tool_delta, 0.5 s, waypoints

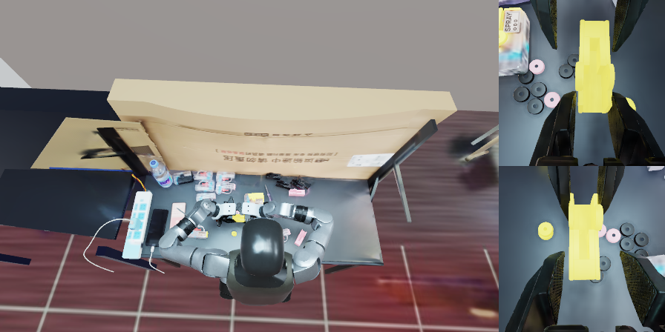R -2 1070 305, -65 76 4, 5 -1 100, 45. L -49 1079 302, 67 74 -5, -4 -4 -100, 23. Camera 1152, 1 89 46, 100 -1 0

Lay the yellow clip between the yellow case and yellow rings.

R502499479500500502501 L480504486501499500489
